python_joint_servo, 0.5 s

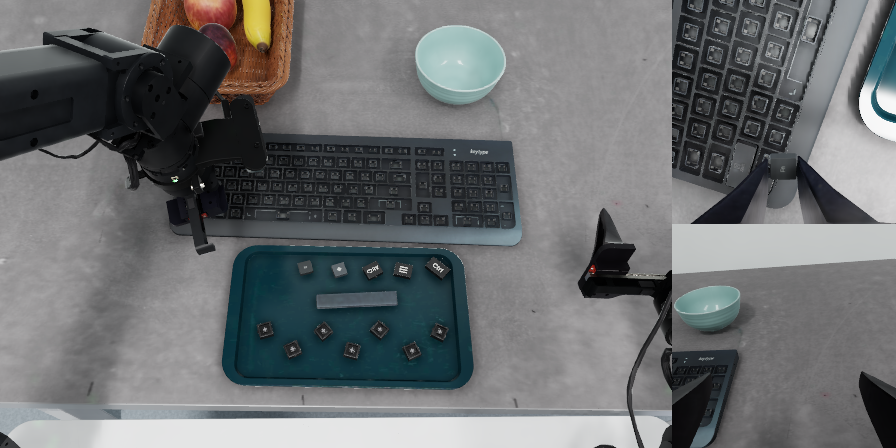R joints 1 1 0 -11 1 4, 239 -304 127, 97 0 -24, -2 -100 -7, 88. L joints -27 99 65 -44 0 50, 311 150 55, 17 -9 -98, -96 -25 -14, 14. Camera -33 5 623, 48 0 -87, -1 -100 0
right.servo_j([0.016, 0.020, -0.001, -0.194, 0.013, 0.072])
right.gripper.move(0.088)
left.servo_j([-0.471, 1.734, 1.138, -0.761, 0.001, 0.869])
left.gripper.move(0.014)

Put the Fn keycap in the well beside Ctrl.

left.servo_j([-0.410, 1.736, 1.081, -0.650, 0.049, 1.073])
left.gripper.move(0.008)
